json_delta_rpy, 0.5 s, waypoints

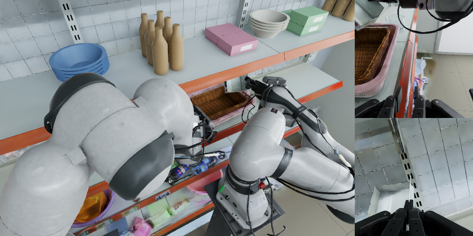R 419 -661 197, 99 -10 -5, -11 -95 -29, 3. L 247 -341 111, 6 -83 -55, -100 -7 -1, 25. Camera -223 75 839, 62 -31 -72, -44 -90 0

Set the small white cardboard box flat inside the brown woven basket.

{"right": {"position": {"x": 7.2, "y": 26.2, "z": -13.9}, "rotation": {"roll": 0.6, "pitch": 6.1, "yaw": 7.6}, "grip": 0.00}, "left": {"position": {"x": -4.8, "y": 8.9, "z": -1.9}, "rotation": {"roll": 0.9, "pitch": 0.3, "yaw": -0.5}, "grip": 0.27}}
